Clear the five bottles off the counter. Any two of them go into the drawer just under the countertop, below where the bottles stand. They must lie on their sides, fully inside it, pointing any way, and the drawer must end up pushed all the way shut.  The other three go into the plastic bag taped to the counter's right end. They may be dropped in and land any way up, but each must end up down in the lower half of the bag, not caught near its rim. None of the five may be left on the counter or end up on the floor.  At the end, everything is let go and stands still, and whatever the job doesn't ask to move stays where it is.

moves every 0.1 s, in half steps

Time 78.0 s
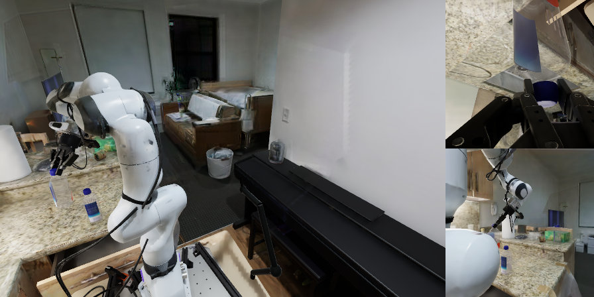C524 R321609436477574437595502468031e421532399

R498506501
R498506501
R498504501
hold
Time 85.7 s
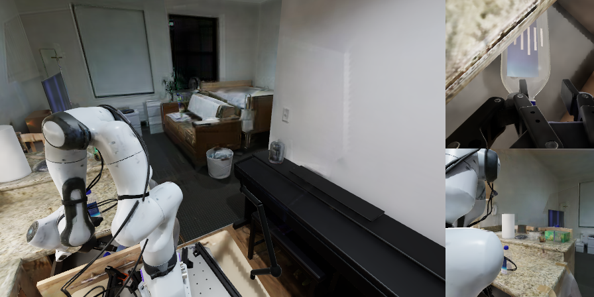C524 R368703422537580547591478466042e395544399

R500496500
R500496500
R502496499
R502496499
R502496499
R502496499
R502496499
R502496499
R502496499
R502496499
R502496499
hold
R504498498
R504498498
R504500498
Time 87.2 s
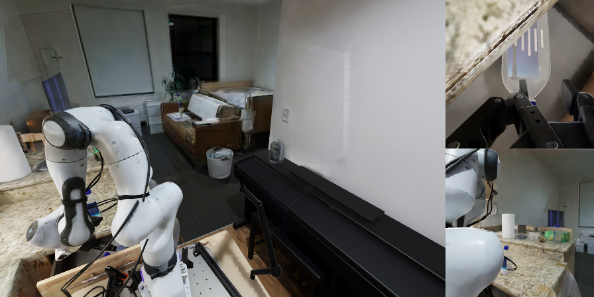C524 R368702422537580547591478466042e396543398

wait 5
R483464479
R465430459
R455392455495500504500
R448368460492500511500
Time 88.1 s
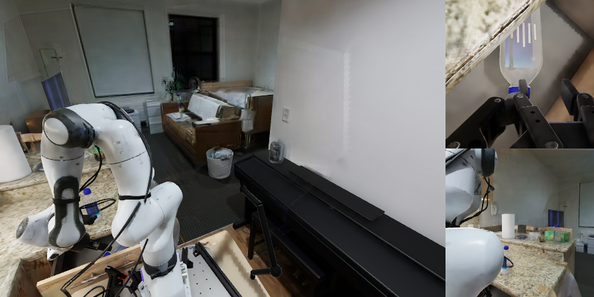C524 R365694417538581544591477465042e401539394

R461354492482502517524
R480350518473506524524
R495350540466508527521
R500354551463508530512
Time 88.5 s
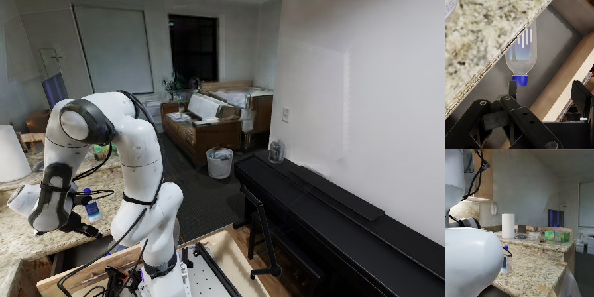C524 R360673416533590530591479464064e422531384

R497360555463508535500
R496366553463508535500
R495370551463510533500
R495372551462510531500
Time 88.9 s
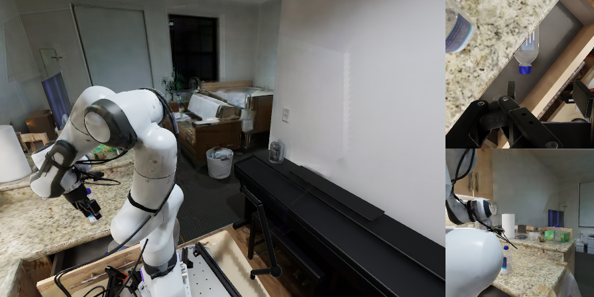C524 R359653423517598509592487462066e442529376

R492374553461510529500
R485374558460510528500
R479388563462512527500
R473404570461512525500
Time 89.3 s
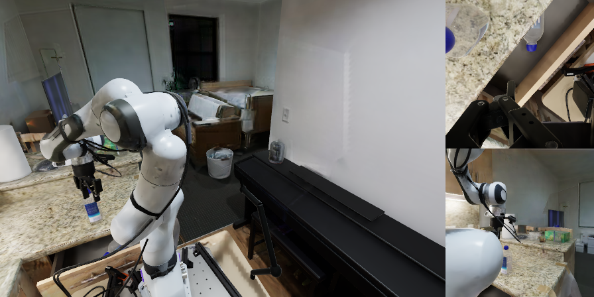C524 R357635429501599488591494460066e451529375

R468430577460512523500
R461450582460512523500
R455474592459512521500
R449492599458512520500
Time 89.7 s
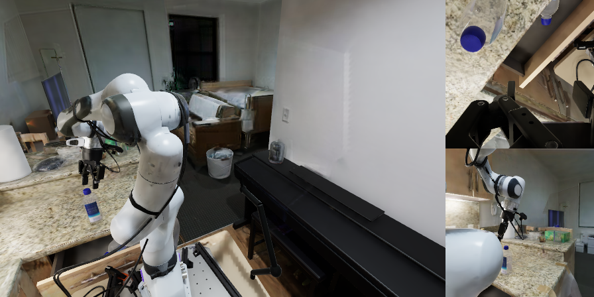C524 R353625436483593468589500455066e449529381

R448508602459510517500
R451516598465510514500
R457522591472508511500
R470522572482506504500
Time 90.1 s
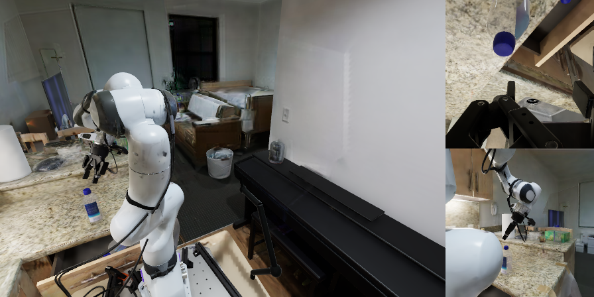C524 R347625446471583453587502451066e438529390

R476520562485504501500
R479516554487504500500
R483514552487504501500
R487516552489504501500
